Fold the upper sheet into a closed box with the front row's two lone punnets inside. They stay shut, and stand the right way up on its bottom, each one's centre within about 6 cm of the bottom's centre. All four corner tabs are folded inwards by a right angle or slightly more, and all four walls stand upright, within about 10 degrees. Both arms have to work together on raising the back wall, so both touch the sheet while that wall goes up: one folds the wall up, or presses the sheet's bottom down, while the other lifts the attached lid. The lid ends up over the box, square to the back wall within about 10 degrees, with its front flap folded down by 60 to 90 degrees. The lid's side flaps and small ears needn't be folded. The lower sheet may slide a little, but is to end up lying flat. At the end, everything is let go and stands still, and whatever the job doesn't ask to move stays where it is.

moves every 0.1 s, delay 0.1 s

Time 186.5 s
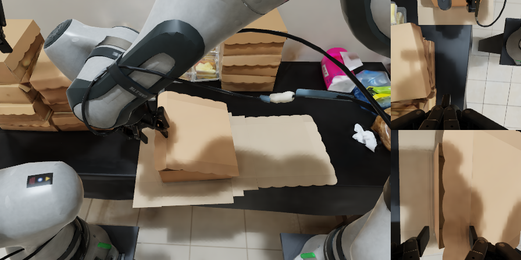C555 R469646346531595504595469507061e545523304 L399579359500600500502500400000e432515244

R491541495497502511500
R493539496498502511500
R495536496498502510500
R497528496499502508500
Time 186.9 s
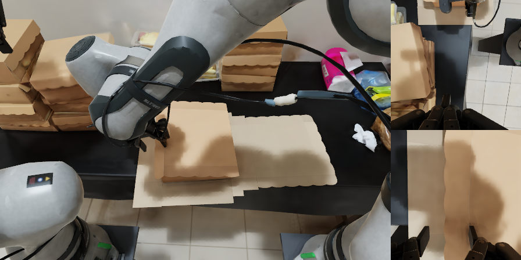C555 R466657346522598502597478507061e544524307 L399579359500600500503500400000e432515244

R498521497499502506500
R498514498499502504500
R498509498500502503500
R497495499
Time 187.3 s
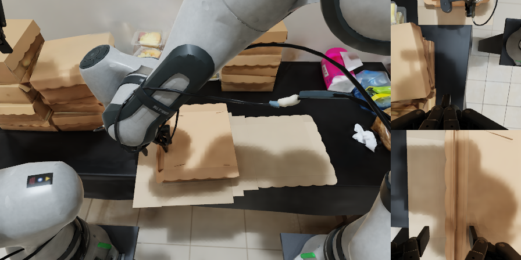C555 R466662345517598501598483507061e545525308 L399579359500600500503500400000e432515244

R498482498
R494467498
R490456496
R490453495
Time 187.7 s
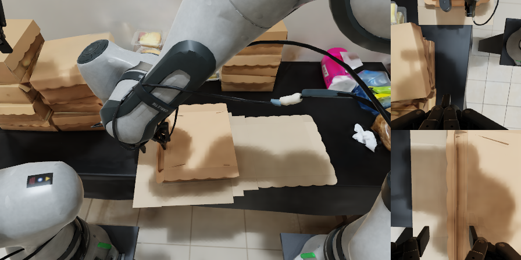C555 R465657346516599502599484506061e546523306 L399579359500600500503500400000e432515244

R492464495
R493471495497499500500
R494477495496499500500
R493480495496499500500
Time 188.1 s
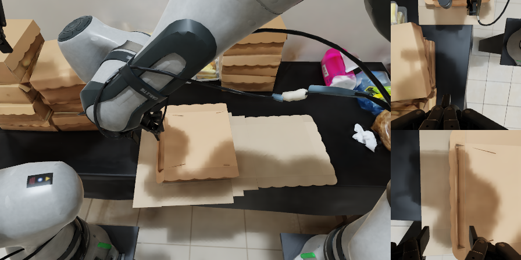C555 R462645346516599504599484504061e548520302 L399579359500600500503500400000e432515244

R493482495496499501500
R494484495496499501500
R495486494497499501500
R496488494497499500500
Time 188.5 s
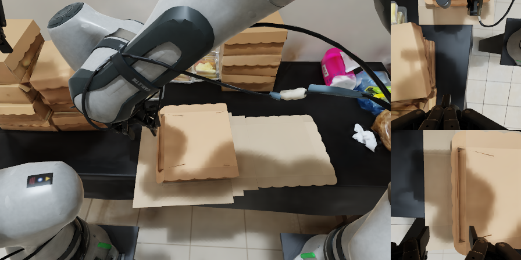C555 R461640346516599503599484504061e548519300 L399579359500600500503500400000e432515244

R496489494497499500500
R496489494496499500500
R495490494496499501500
R496492495496499501500
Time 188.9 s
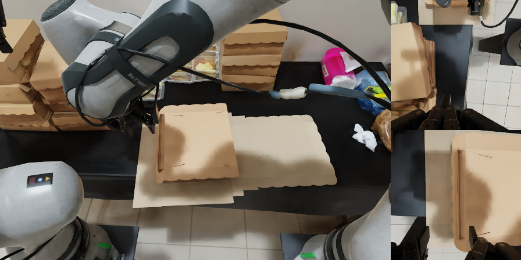C555 R460637346516599504599484504061e549519300 L399579359500600500503500400000e432515244

R497495495497499501500
R498497494497499500500
R498498494497499500500
R498498494497499500500
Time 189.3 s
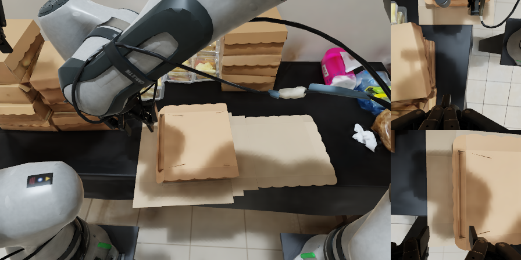C555 R460636346516599503599484504061e549518299 L399579359500600500503500400000e432515244

R498498495497499501500
R498499496497499501500
R499499498
hold
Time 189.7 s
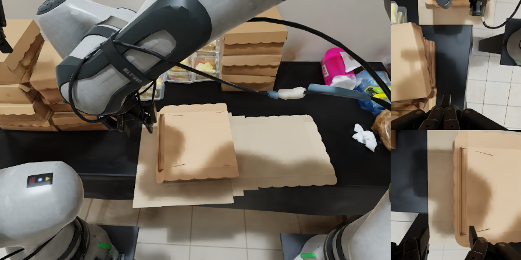C555 R459636344516599502599484505061e549518299 L399579359500600500503500400000e432515244

hold
hold
hold
hold
